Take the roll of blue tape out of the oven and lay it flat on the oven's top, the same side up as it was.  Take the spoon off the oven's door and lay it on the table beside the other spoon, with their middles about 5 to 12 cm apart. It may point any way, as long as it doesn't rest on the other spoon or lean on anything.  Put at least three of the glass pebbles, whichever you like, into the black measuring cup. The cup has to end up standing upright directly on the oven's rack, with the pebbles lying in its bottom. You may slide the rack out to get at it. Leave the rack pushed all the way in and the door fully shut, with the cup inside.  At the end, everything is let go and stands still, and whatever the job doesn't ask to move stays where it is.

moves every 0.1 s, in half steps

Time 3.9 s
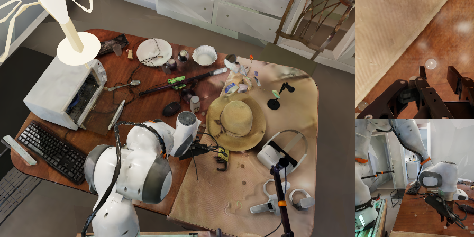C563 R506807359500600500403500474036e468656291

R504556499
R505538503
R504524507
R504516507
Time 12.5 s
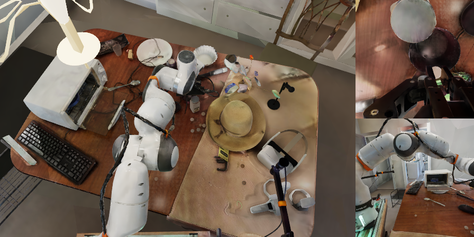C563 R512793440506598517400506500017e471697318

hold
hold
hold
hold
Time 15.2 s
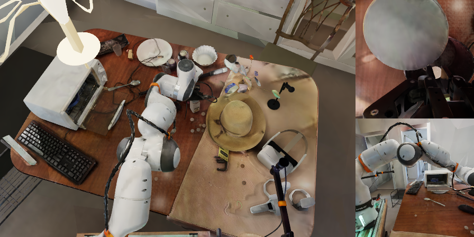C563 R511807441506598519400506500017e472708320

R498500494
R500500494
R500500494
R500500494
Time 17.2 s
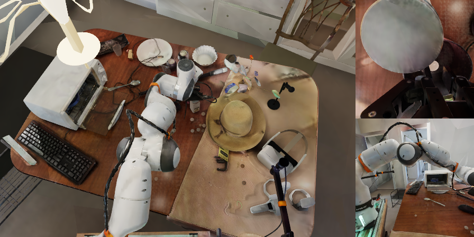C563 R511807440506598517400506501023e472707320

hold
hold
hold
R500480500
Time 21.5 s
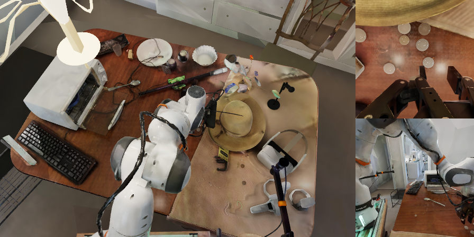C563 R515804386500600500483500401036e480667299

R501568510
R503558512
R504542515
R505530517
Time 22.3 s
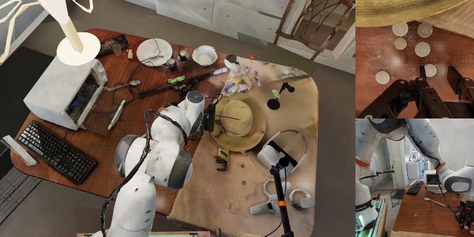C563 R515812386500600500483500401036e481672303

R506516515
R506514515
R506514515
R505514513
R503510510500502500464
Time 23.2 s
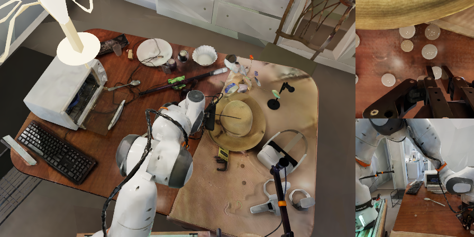C563 R516813388501600500483500401022e481673304

R499500498500500500516
R499500498500500500475
R499498496500500500466
R499498496500500500468
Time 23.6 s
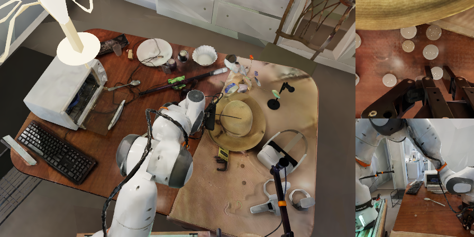C563 R516813388501600500483500401020e481673304

R498494494500500500479
R498494494500500500483
R498494494500500500483
R498494494500500500483
R498494494
R498494494
R498494494
R497494495
R497494495
R497494495
R497494495
R497496495
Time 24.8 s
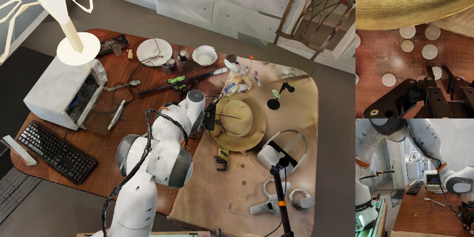C563 R516813388501600500483500401018e481673303

R499496496
R499498498
hold
hold
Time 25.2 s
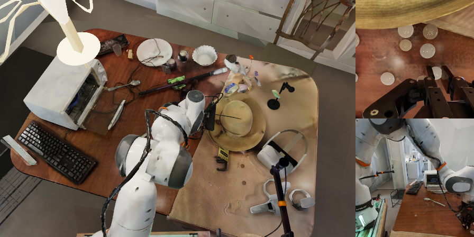C563 R516812387501600500483500401018e481672303

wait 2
R501468502
R499434502
R484392525502504499490
R466362542504508499490
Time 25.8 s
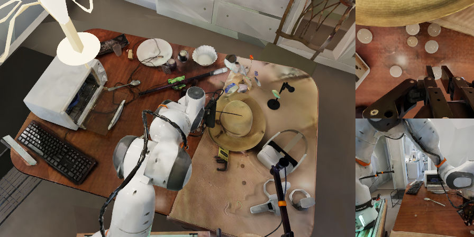C563 R516804390501600503483503401018e480669301

R445358574508514498490
R429368599512520497490
R437404632512522497490
R452436655510522497490
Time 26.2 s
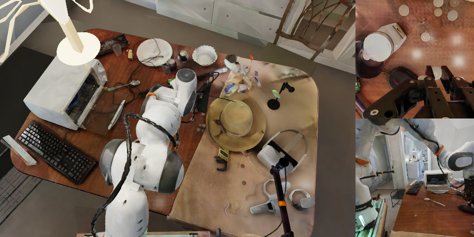C563 R506783405503599511476512404018e475664298

R483476674508520498490
R509508692507520496490
R525554673505516497490
R529590652503514495490
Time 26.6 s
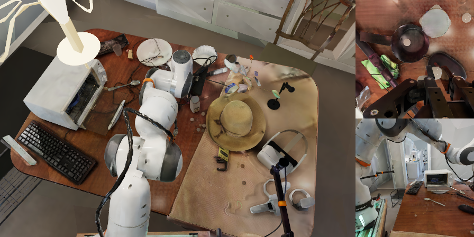C563 R504779427503598517469517406018e474675307

R528618606499510496490
R523628571499506496490
R516618545497504495490
R512600532498504494490
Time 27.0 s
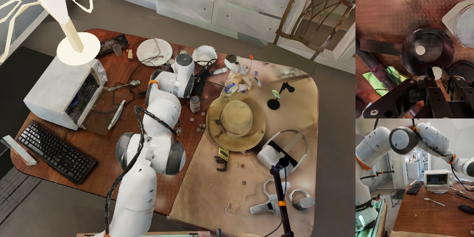C563 R507796435503599516468516407018e476692315

R510578530500504494490
R509568527501504496490
R508552523501504496490
R508544521501504496490
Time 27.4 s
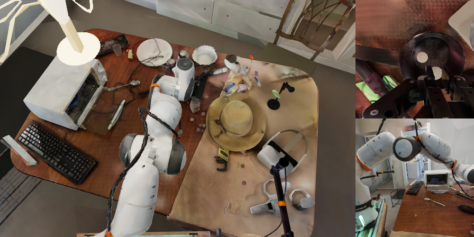C563 R508804437503599516467516407018e477699317

R507530519501504496490
R506522515501504496490
R504516514
R503514512
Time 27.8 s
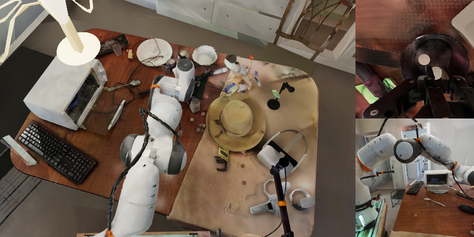C563 R508806437504599517467517407018e477701318

R503514512
R503516512
R503516510
R502512506
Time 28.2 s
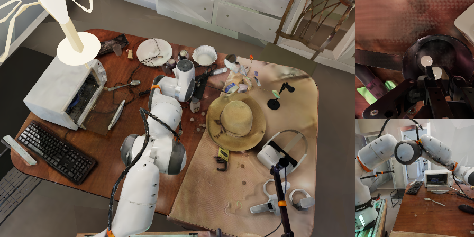C563 R508807438504598517466517408018e477703318

R499506504
hold
R500496500
R501496498
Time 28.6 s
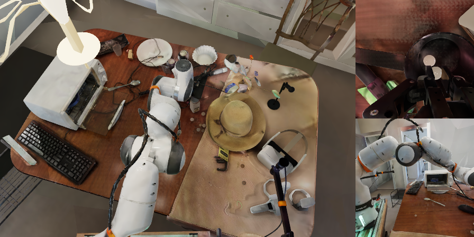C563 R508808440506598517466518408018e476705319

R502496493
R500498494
R498500494
R498498494
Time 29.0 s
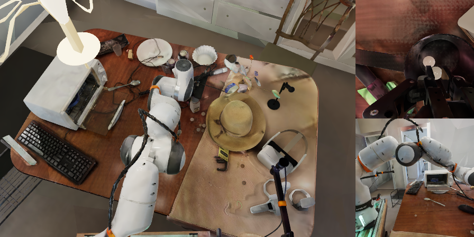C563 R508808439506598517466518408018e476705319

R499498496
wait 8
R498498492
R497498488
R495500489
R496500493
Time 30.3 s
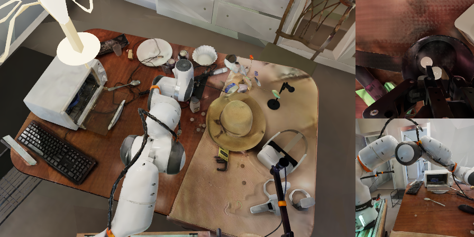C563 R508808438506599516466517408018e476704319

R497500497500498500514
R498500499500498500507
R498502499500498500507
hold
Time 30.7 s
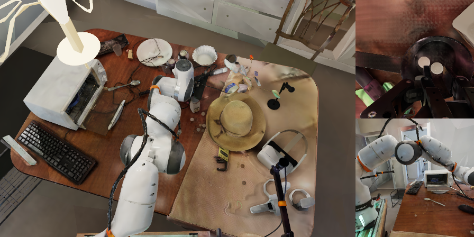C563 R508808438506599516466517407024e476703318

hold
hold
hold
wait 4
R500478500
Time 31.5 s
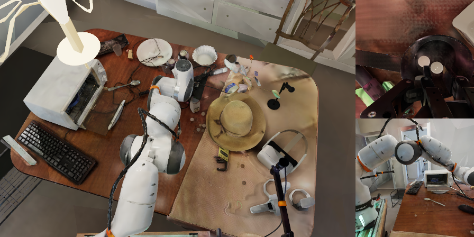C563 R508808438506599516466517407024e476703318

R498458501
R495422497500504500500
R492398492498508501500
R482380470495530503500
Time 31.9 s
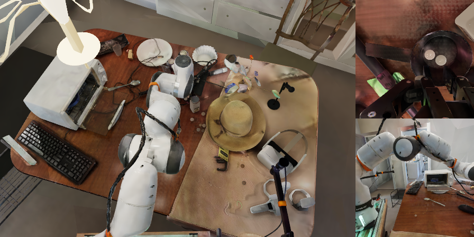C563 R508797439506598518465519408024e476697317

R475372451492552508500
R473402429490568509500
R480436414488576509500
R484470399488580511500
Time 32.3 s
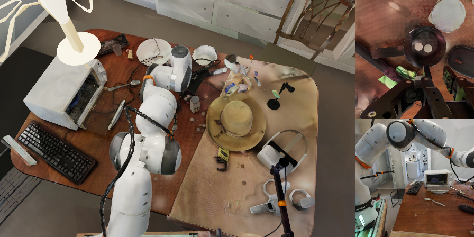C563 R505782433507599514440515421024e473684312

R488490391488582511500
R494498390490582511505
R495496394492582510505
R501500402494582510506
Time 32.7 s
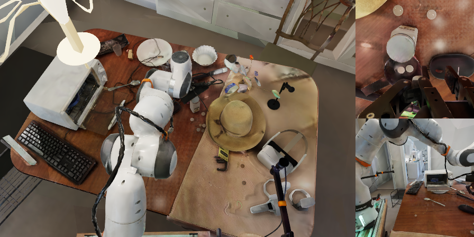C563 R505783418506600506414508449030e470674307

R505504410496582509500
R521520422496582509500
R532532432496582509500
R541550452498576507505
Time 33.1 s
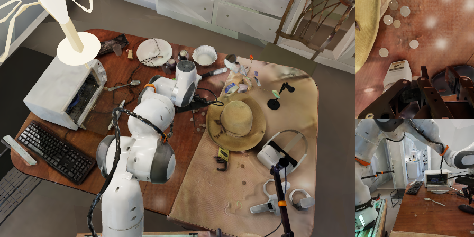C563 R508787405502600501401502484032e469669304

R545562467498570507505
R539570492499550504500
R536578511501532502500
R529568523502520499500
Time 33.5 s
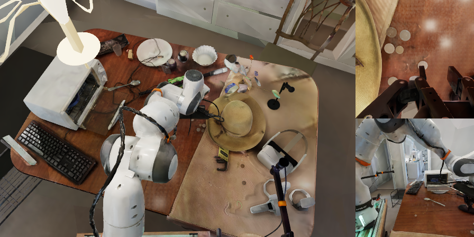C563 R513796399499600499400500505037e471671305

R523554531502514499500
R515532535504510499500
R513516536504510499500
R511506534504510499500
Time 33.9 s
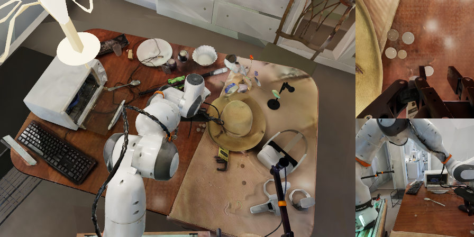C563 R515801400500600499400500507037e472674307

R510504530502508499500
R510504529502508499500
R510504529502508499500
R509504525502508499500
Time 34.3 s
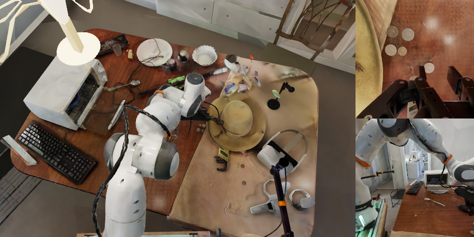C563 R515802401500600500400500509037e472675308

R507502519
R505500511
R502496506
R498494501
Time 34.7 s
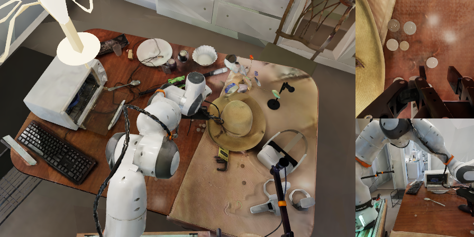C563 R516802404500600500401500511037e472678309

R497494497
R497496495
R497498495
R497498495
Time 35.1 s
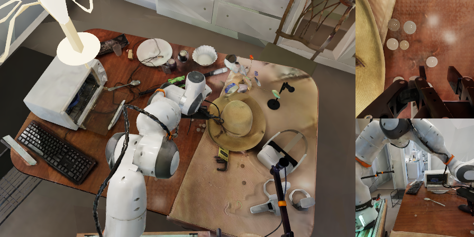C563 R516802404500600500401500511037e472678309

R497498495
R497498495
R498498494
R498500494
R498500494
R499498496
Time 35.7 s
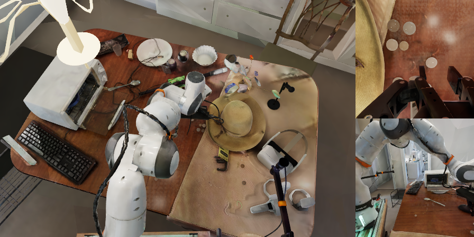C563 R516802404500600500401500511037e472678309

R499498498
R498496499
R498496499
R498496499
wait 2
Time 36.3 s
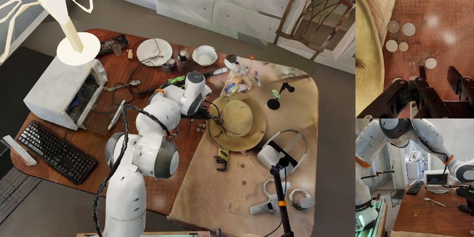C563 R516802403500600500401500511037e472677309

hold
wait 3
R501520504
R502538506
R502554508
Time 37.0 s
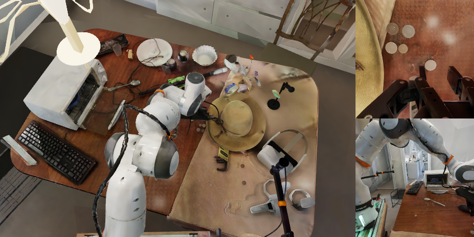C563 R515803402500600499401500511037e472677309

R501564510
R501564512
R502558514
R504544515
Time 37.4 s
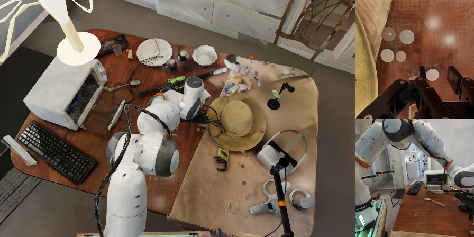C563 R515810401501600499401501511037e472680311

R505532519
R505524519
R506520521
R504518522
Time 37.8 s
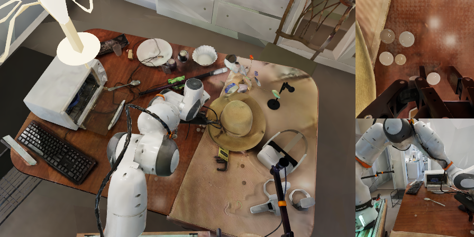C563 R515812401501600499401501511037e472681312

R504516522
R506516521
R506516521
R506516521
R505516517
R505512513501498502464
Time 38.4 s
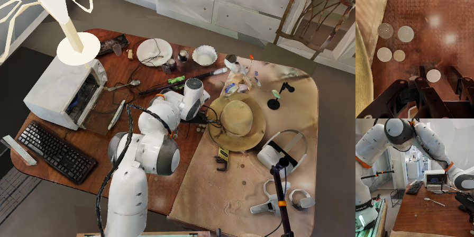C563 R515813403501600499401501511035e472683312

R504506507501498502464
R503502503501498502466
R501504496498498501477
R500504494498498501482
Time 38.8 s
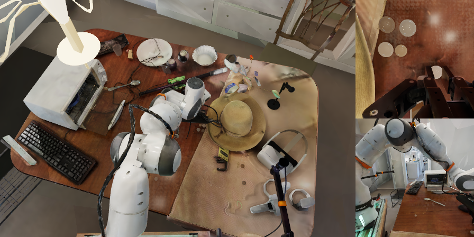C563 R516813405500600501401500511018e473685313

R498504492498498501482
R498504492498498501482
R498504492
R498504492
